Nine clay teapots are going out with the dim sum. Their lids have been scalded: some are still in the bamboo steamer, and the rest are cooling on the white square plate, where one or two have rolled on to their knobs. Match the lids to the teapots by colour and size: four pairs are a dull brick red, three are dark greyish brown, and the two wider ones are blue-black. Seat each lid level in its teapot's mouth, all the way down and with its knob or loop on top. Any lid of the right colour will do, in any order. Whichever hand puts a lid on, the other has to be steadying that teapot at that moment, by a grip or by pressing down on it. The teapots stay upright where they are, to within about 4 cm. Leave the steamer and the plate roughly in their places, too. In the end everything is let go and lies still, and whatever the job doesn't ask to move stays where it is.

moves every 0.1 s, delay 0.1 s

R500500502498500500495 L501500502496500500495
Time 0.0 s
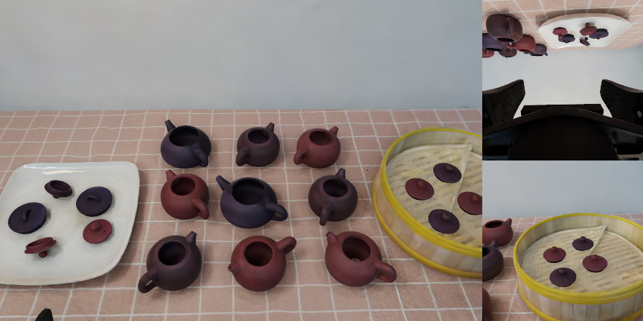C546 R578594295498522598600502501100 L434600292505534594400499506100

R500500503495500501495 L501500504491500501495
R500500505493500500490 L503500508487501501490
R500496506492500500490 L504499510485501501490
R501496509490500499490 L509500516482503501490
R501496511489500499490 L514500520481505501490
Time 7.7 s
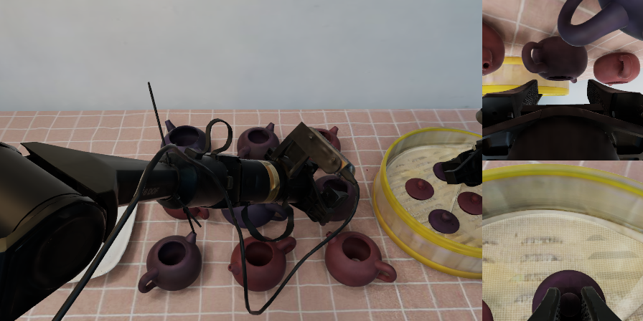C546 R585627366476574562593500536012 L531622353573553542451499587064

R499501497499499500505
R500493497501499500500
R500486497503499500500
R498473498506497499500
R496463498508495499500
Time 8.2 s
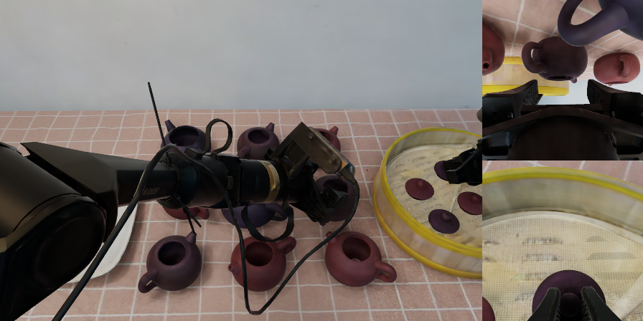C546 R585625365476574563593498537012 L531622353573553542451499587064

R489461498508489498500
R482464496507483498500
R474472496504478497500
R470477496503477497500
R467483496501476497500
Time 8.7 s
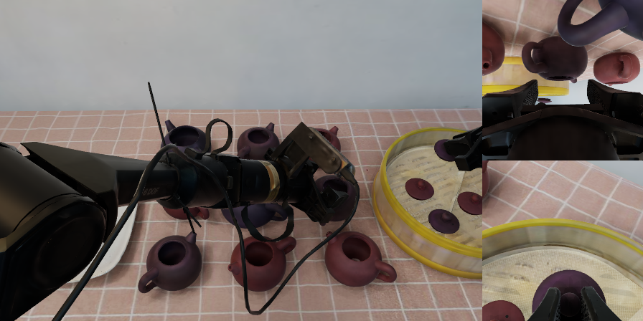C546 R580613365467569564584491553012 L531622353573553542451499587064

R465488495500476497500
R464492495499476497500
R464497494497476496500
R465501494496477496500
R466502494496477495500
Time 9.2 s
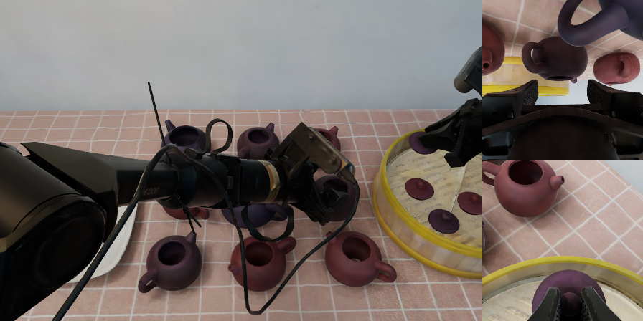C546 R567609364452571551562487577012 L531622353573553542451499587064

R467503494496477495500
R468504494496477494500
R468506493496478494500
R469508492496479493500
R472511491495483495500
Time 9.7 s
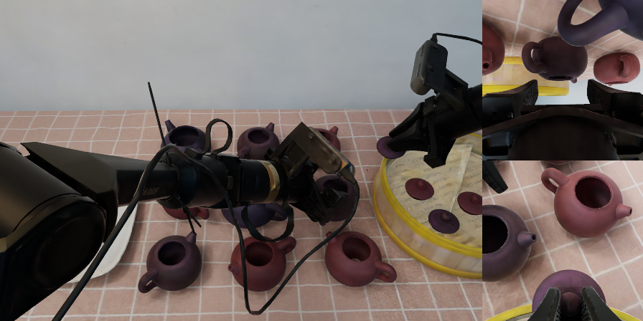C546 R554610363445578531534486593012 L531622353573553542451499587064

R476512491495487497500
R480512491495491499500
R486509493496494499500
R489507494498497500500
R491505495
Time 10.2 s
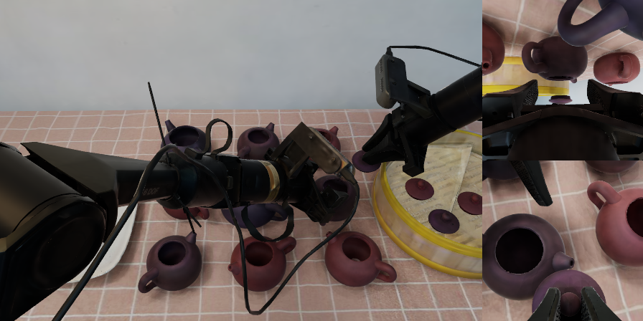C546 R546615360445581519518490598012 L531622353573553542451499587064

R491505494
R491505494
R491505495
R491503496
R493501498
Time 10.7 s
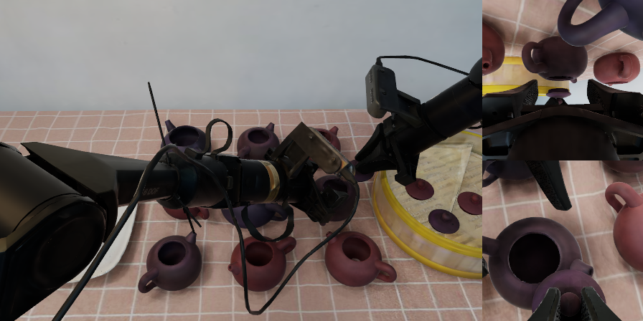C546 R543618358445582516517492598012 L531622353573553542451499587064

R495498499
R497497500
R497496500
R497496500
R497496500
R498497500
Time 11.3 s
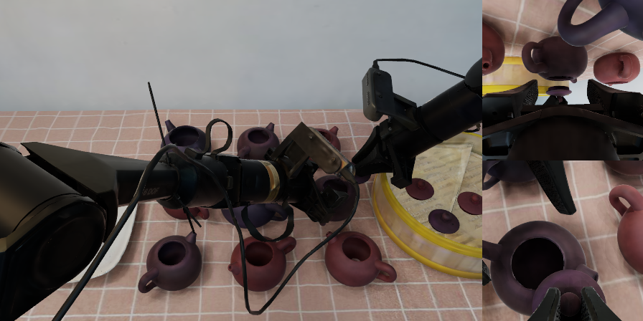C546 R542618357445582517517492598012 L531622353573553542451499587064

hold
hold
hold
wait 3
R496503497 L504502501
R493507495 L508505503
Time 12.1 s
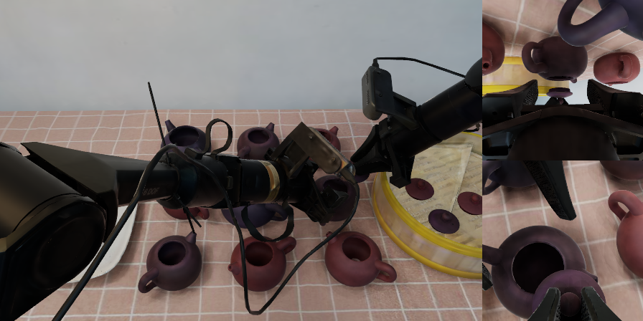C546 R541618357444581517518491598012 L531622353573553542451499587064

R488509493 L509509503
R485510492 L508513502
R489506494 L504515501
R495503497 L501515500
L499513500
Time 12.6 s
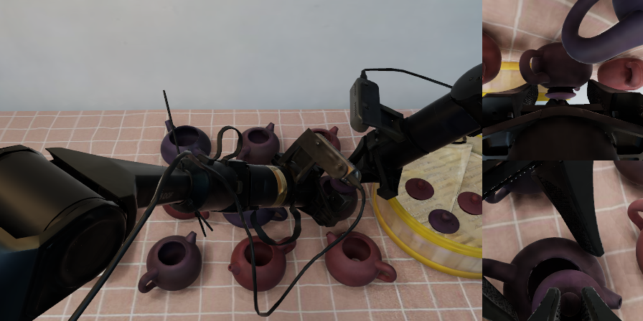C546 R537621355444581517518491598012 L534626353574553542451500587064

L497514499
R498504498 L496514499
R496508495 L495513498
R496507495 L495513498499500503500
R495508494 L495514498498500503500
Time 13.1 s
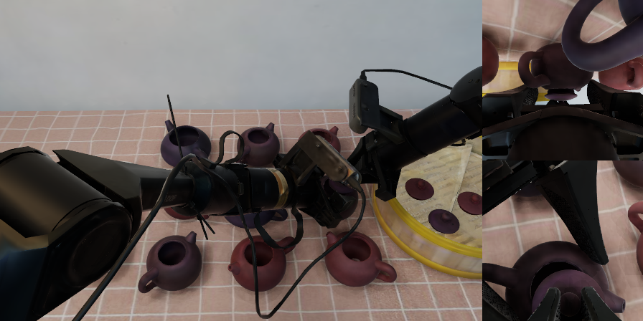C546 R536621354444581519519490598012 L535626354575551543451499587064

R494509492 L494514498498499503500
R494509492 L495513498498499503500
R494509491497499499500 L495513497498500503500
R494509491497499499500 L495512498498499503500
R496508493497499499500 L495512498
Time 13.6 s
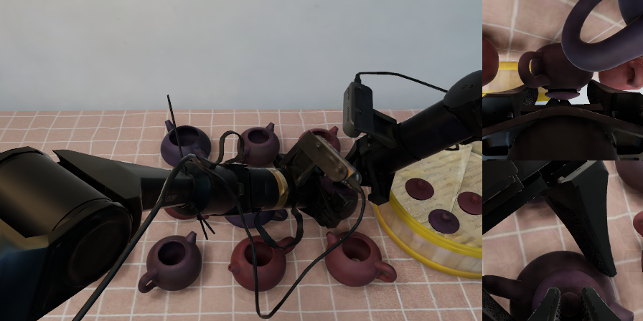C546 R534621353444581520519489598012 L535626354575550543451499587064

R498507495 L496511498
R500505497 L496511498
R501504499 L496510498
R501504499 L497509498
R501504499 L497508498
R500504498 L497507499
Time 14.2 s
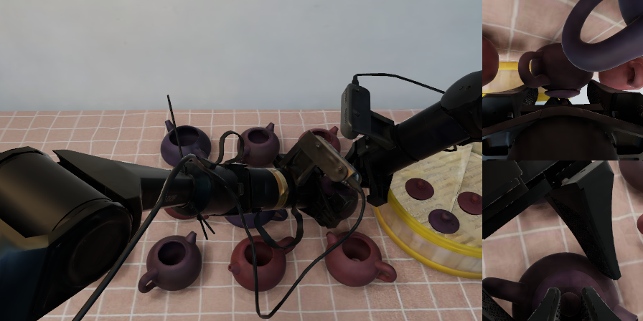C546 R534622353444581520518489598012 L535626354575550543451499587064

R500504498 L498506499
R500504498 L498505499
R500504498 L498505499
R500504498 L498505499
R500504498 L498505499
R500503498 L498505499
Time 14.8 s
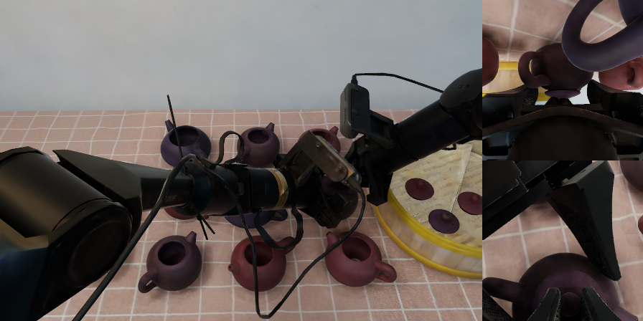C546 R534622353444581519518490598012 L535626354575550543451499587064

R500503498 L498505499
R500503498 L498505499
R500503498 L498505499
R500503499 L498505499
R500503499 L498505499
R500502499 L498505500
R500502499 L498505499
R500502499 L498505499
R500502499 L498505500
R501502499 L498505499
R501502499 L498505499
R500502499 L498505499
R500502499 L498505499
L498505500
L498505499
L498505499
R500501499500500500514 L498505499
R500501499500500500508 L498505499
L498505499
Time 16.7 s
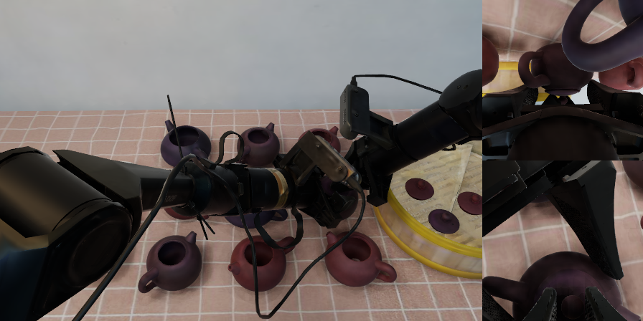C546 R534623353444581517518491598019 L535626354575550543451499587064

R500497502 L498505499
R500497502 L498505499
R500498502 L498505499
R502489501503501500500 L498505500
R503481501504501501500 L498505499
R508469499507503501500 L498505499
R513458498508504502500 L498505499
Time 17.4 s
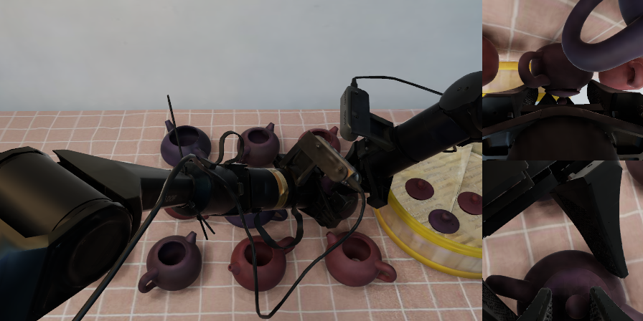C546 R534622352445581518518490598021 L535626354575550543451499587064

R512461501508504502500 L498505500
R522465501506509502500 L500499500501500500500
R531470498504514502500 L501493501
R530474499503515502500 L502492501502500499500
R533478500502519502500 L504479502504501498500
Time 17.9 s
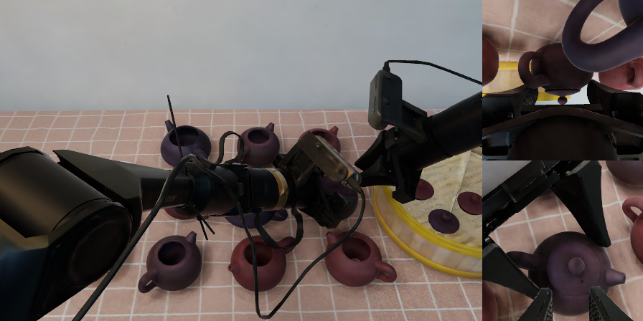C546 R541612349446580526526487596021 L535626354575550543451499587064

R537481501501522502500 L506466503506501496500
R540484500500523502500 L502454499507503495500
R539485500501523502500 L499442496509505494500
R532486501502519501500 L499436496510505493500
R535487501502520502500 L503434489510512490500
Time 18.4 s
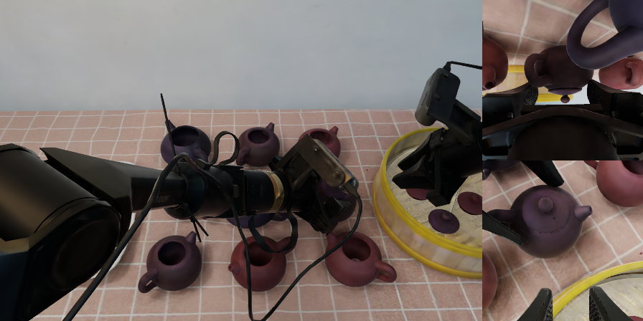C546 R555610346453581536551491586021 L532625351574553541453496588064

R539487500502523502500 L505435482509518487500
R544487499502526502500 L507440474507523487500
R545486499502527503500 L507446469506526488500
R546486499502527503500 L508449469504526489500
R546486498503527503500 L508452468504526491500
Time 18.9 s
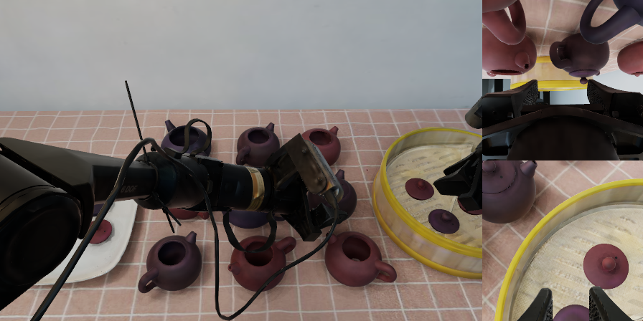C546 R570610342464581546575496567021 L530619342583549524474497596064

R547487498503526502500 L508455469503526492500
R545488498503524502500 L508455473504524492500
R534488501504518501500 L508456482504518492500
R527494504502513500500 L509463485503514493500
R522499506501510500500 L509469486502511494500
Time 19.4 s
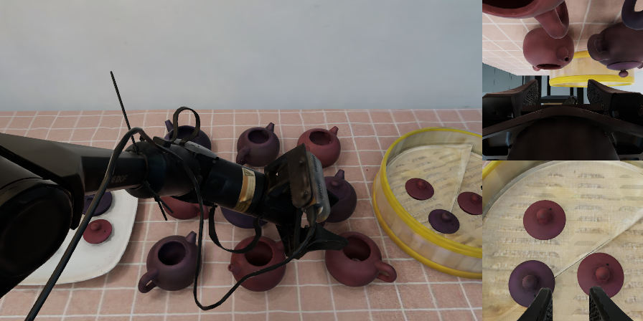C546 R585610340476581553591500542021 L530617330587549499501500600064

R520502507500509501500 L509471487502510494500
R518501508500508501500 L510471489502508494500
R513500509502505500500 L511471494503506493500
R509498512503504499500 L512472497503505493500
R507497513504503498500 L513473498504504492500
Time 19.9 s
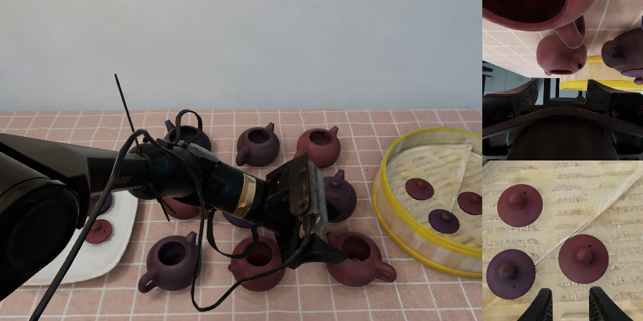C546 R589614339479583551594503534021 L530619326586550492508503600064

R505496514505502499500 L514473499505504492500
R503496514505502499500 L514472500505504492500
R502496514505501499500 L515472500505503492500
R502494512504501499500 L514469502505503491500
R503492510504501499500 L513466503505502491500
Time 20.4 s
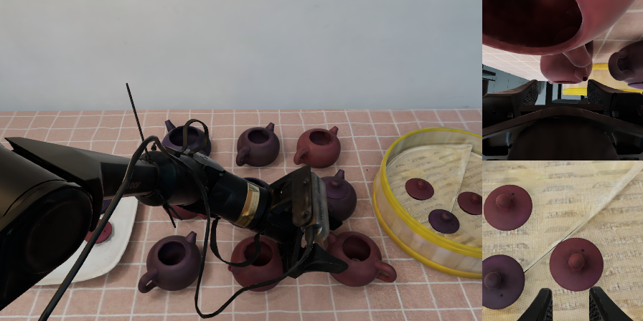C546 R590617341480583552594502533021 L531623325586550490509504599064

R504490509504502499500 L512465504505502492500
R504489509504502499500 L511464504505502492500
R504489509504502499500 L511464504505502492500
R504489508504502499500 L511464504505502492500
R503490508504501499500 L510467503504502493500
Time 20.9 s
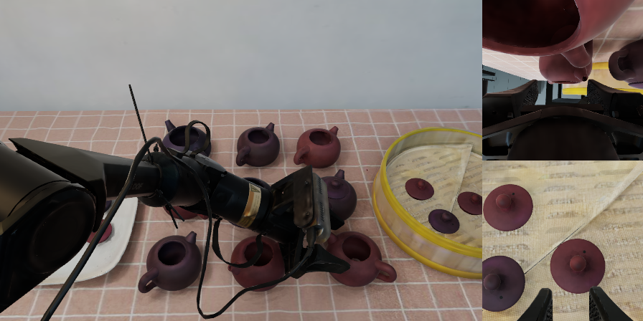C546 R590618342480583552594502533021 L532622325586549490510503599064

R502491506503501500500 L507474501503502494500
R501493504 L504485500501501497500
R501496502 L501495499
hold
hold
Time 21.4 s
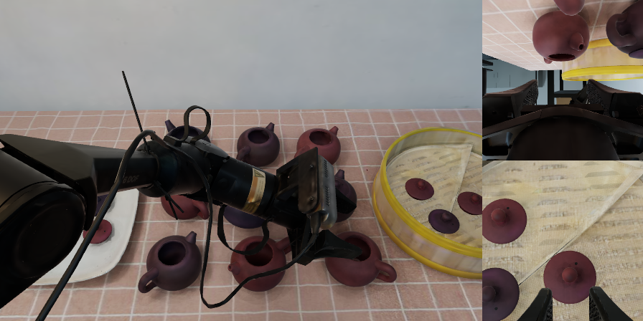C546 R591616343481581555595501532021 L534615326589545490512499599064

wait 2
R499508503
R498515506
R497525510
R496532511
R496530510
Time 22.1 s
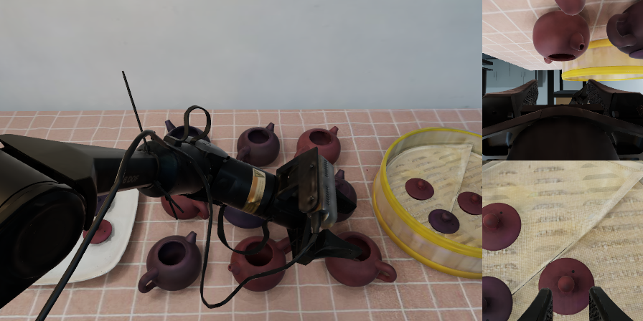C546 R590619346481581556595501532021 L534615326589545490511499599064

R496525508
R497516504
R498510502
R500506500
R499505499
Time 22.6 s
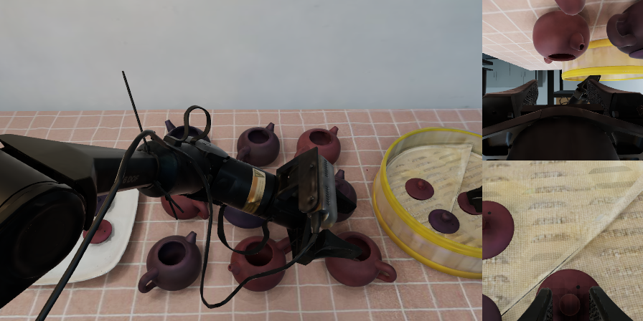C546 R589625349481581556595501532021 L534615326589545490511499599064

R499511498
R499517497
R499510498499500499495
R499501497499500500495
R498499497498500500491
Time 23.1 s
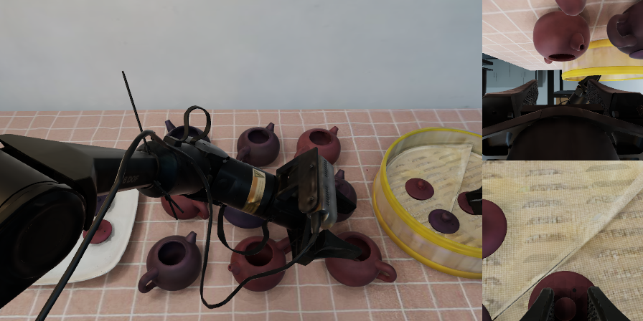C546 R590627349481580556595500532018 L534615326589545490511499599064

R499500497499500500492
R499500498499499500493
R499500499500499499494
R499500499500499500495
R499500499500499500495
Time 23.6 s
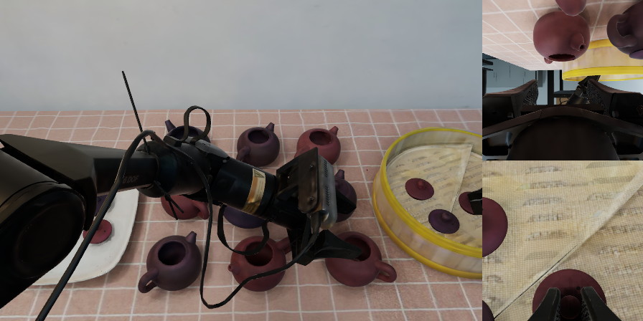C546 R589627349481581556595500531012 L534615326589545490511499599064

R499492499502499499505 L501503501
R499485499504499498500 L502506501
R497472498506499497500 L503509501
R495465495508498497500 L504513501
R486467488506496497500 L505516501
R477473482503493497500 L505516502
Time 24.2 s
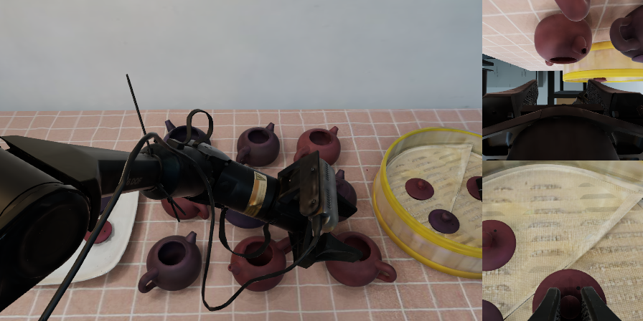C546 R589617349484577562594494533012 L535616325589545489512500599064

R472480479500492498500 L504514503
R467489476497491499500 L503513504
R463495473495489499500 L503513504
R461499470494488498500 L504513504
R461502469494487497500 L504513504
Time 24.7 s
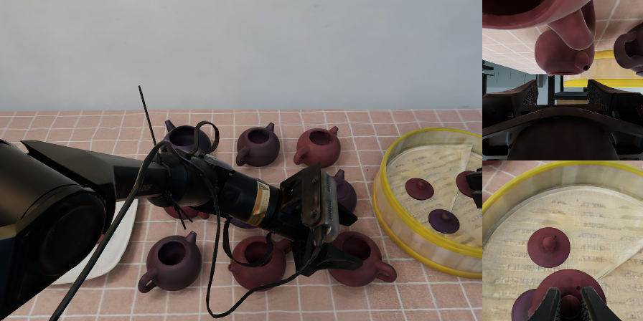C546 R577608342479576561589489544012 L536621325589545489512501599064

R461505469493487497500 L503512503
R462506470493487497500 L503512503
R463509471493487496500 L502513503
R464510471493486495500 L501514503
R469511474493488495500 L500514503
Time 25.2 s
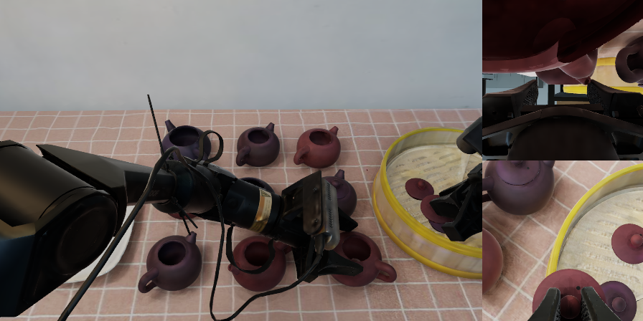C546 R561609331472581551578488561012 L536625325589545489512500599064

R474514480493490496500 L500513502
R479515485493492498500 L499512502
R482516489493493498500 L499513501
R486516491494495499500 L498513500
R488513495496497499500 L498513500
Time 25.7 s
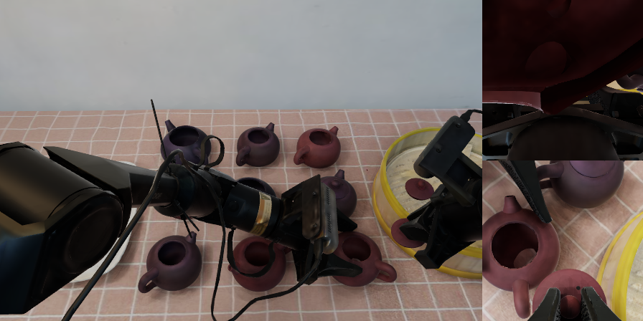C546 R551613325469586541568490572012 L537626325589544490512499599064

R490510498497499499500 L498513500
R492509500 L498512500
R493508503 L498513500
R493506504 L498513500
R493506505 L498512500
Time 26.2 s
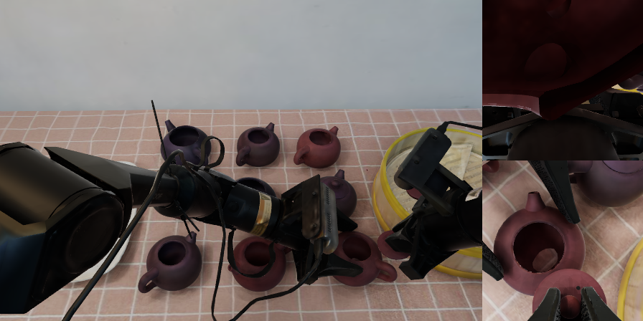C546 R547616323469588537566492574012 L537626325590543490511499599064

R496504504 L498511500
R498503504 L497511500
R500502503 L497510500
R500502503 L498509499
R500502503 L498509499
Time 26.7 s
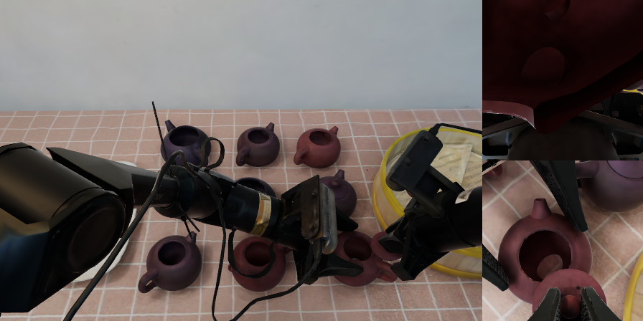C546 R545617323469588537566492574012 L537626325590542490512499599064

R500502503 L498509499
R500501503 L498508499
L498508499
L498509499
L498508499
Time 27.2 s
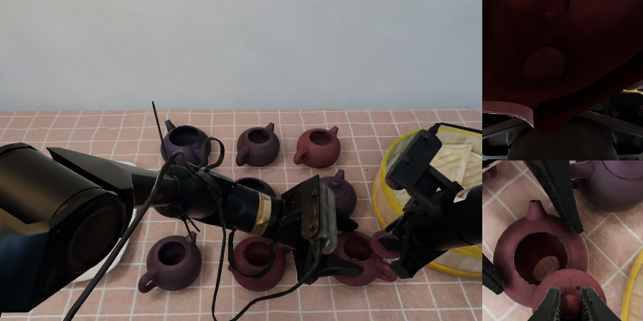C546 R545617324470588537567492574012 L537626325590542490512499599064

L498508499
L498509499
L498508499
L498508499
R494504500 L498509499
R488507500 L498509499
R484510501 L498508499
R484511501 L498509499
R487510500 L498508499
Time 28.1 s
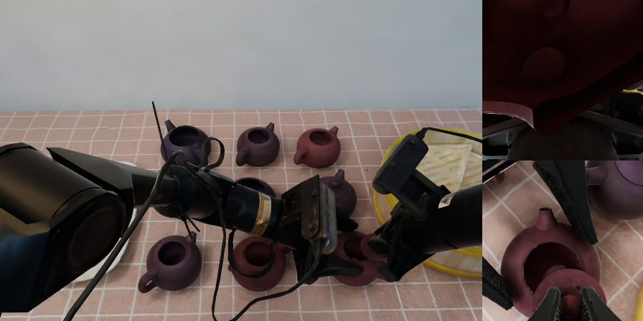C546 R542620324470588537567492574012 L537626325590542490512499599064

R489509499 L498508499
R490509496 L498508499
R491509493 L498509499
R495509492 L498508499
R496509492497499499500 L498508499
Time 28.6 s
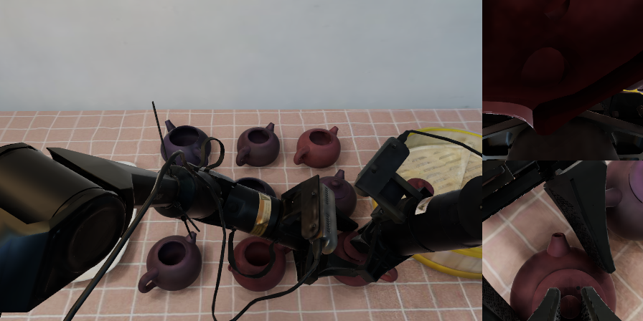C546 R537621326469586540567490573012 L537626325590542490512499599064

R496508493497499499500 L498508499
R496507494 L498509499
R496506494497499500500 L498508499
R498505496497499500500 L498508499
R500504497497499499500 L498508499
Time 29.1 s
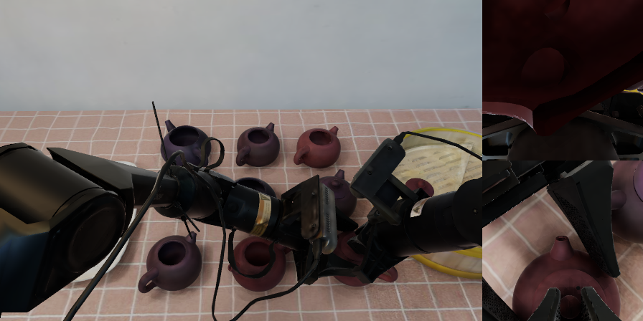C546 R536622326470586540567489573012 L537626325590542490512499599064

R499504497497499500500 L498508499
R499504497497500500500 L498509499
R499504496 L498508499
R499504496 L498508499
R499504496 L498508499
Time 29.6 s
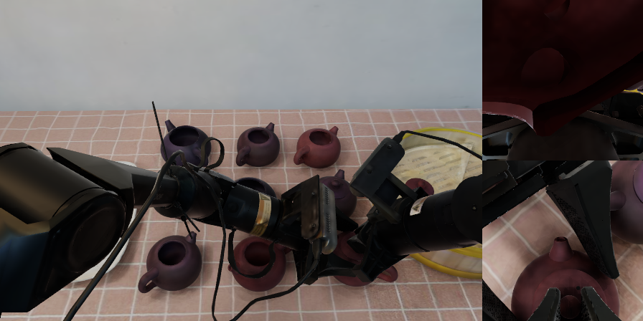C546 R536622326470587540567490573012 L537626325590542490512499599064

R499504496 L498509499
R499504496 L498509499
R499504496 L498508499
R499504496 L498508499
R500504496 L498509499
R500504496 L498509499
R500503497 L498508499
R500503497 L498508499
R500503497498500500514 L498509499
R500504497498500500508 L498509499
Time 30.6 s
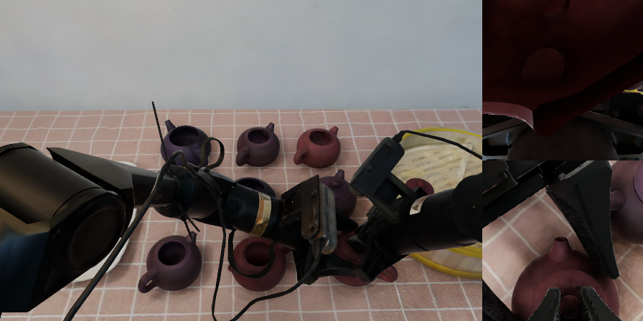C546 R536622326470587539567490573014 L537626325590542490512499599064

R500503497 L498509499
L498508499
L498508499
L498509499
R502491499503499501500 L498508499
R502483498505499502500 L498508499
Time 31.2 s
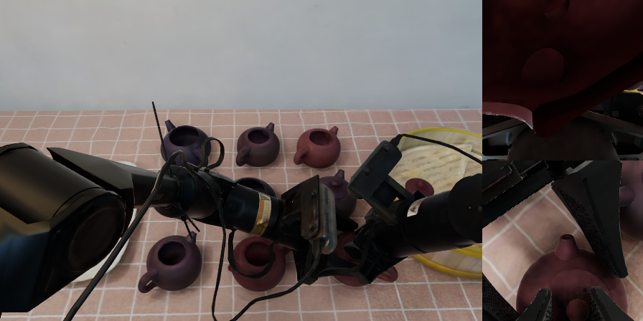C546 R536623325470587538567491574021 L537626325590542490512499599064

R504469497509500503500 L498509499
R506459497512502505500 L498508499
R505466499511502504500 L498508499
R514470504514505501500 L500500500501500501500
R524471508517508499500 L502492501503501499500
